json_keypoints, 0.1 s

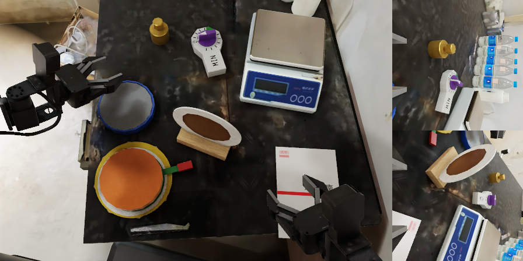R 304 -196 123, 66 48 -58, 59 -81 0, 70. L 488 241 80, 78 -51 -36, -55 -84 1, 57. Camera 155 -53 719, 35 9 -93, 25 -97 0
{"right": {"points": [224.9, -252.9, 192.8, 277.3, -159.3, 122.8, 329.9, -231.8, 122.5]}, "left": {"points": [394.6, 302.5, 123.2, 467.2, 208.8, 80.7, 509.0, 273.0, 79.6]}}

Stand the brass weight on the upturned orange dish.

{"right": {"points": [224.9, -252.9, 192.9, 277.2, -159.2, 122.8, 330.0, -231.9, 122.6]}, "left": {"points": [451.7, 259.6, 129.1, 535.8, 179.1, 81.4, 567.1, 247.9, 80.3]}}
